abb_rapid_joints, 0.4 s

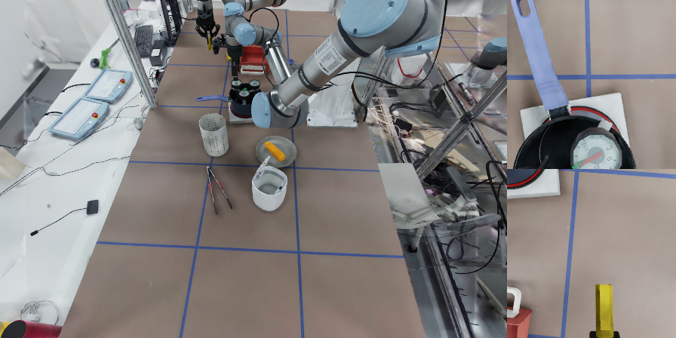R joints 60 -44 84 -102 127 -56, 668 -273 240, 1 0 -100, 99 10 1, 15. L joints -37 -152 -83 -75 -114 -62, 502 -19 208, 0 0 -100, -2 -100 0, 76. Camera 369 1119 1017, 3 -57 -82, -100 -4 0
T_ROB_R: MoveAbsJ [59.8,-44.5,83.5,-101.8,127.1,-56.1], vmax, fine, tool0;
T_ROB_R: g_MoveTo 15.0;
T_ROB_L: MoveAbsJ [-36.7,-151.8,-83.2,-75.3,-114.5,-61.6], vmax, fine, tool0;
T_ROB_L: g_MoveTo 75.7;

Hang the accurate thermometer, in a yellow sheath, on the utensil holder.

T_ROB_R: MoveAbsJ [59.8,-44.5,83.5,-101.9,127.1,-56.1], vmax, fine, tool0;
T_ROB_R: g_MoveTo 0.3;
T_ROB_L: MoveAbsJ [-35.9,-150.7,-78.9,-80.9,-113.9,-62.5], vmax, fine, tool0;
T_ROB_L: g_MoveTo 76.5;
